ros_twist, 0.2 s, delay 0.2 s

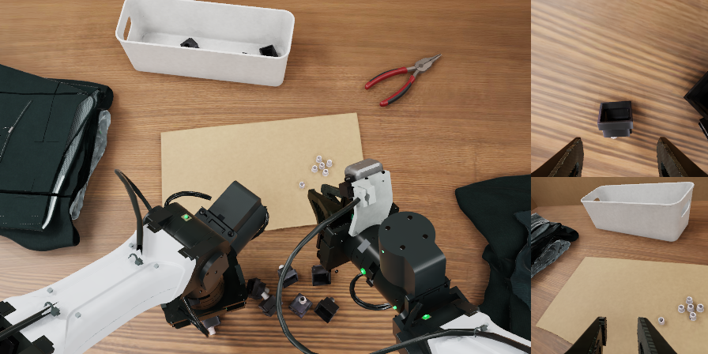R 331 -60 150, 78 53 -32, 46 -84 -27, 22. L 209 88 63, 0 1 -100, 32 -95 -1, 46. Camera 6 -7 910, 42 2 -91, 1 -100 -2

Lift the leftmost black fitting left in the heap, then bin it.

right_twist: {linear: {x: 0.000, y: 0.000, z: 0.000}, angular: {x: 0.00, y: 0.00, z: 0.00}}
right_gripper: {position: 0.023}
left_twist: {linear: {x: -0.015, y: 0.007, z: -0.066}, angular: {x: 0.00, y: 0.05, z: 0.28}}
left_gripper: {position: 0.046}
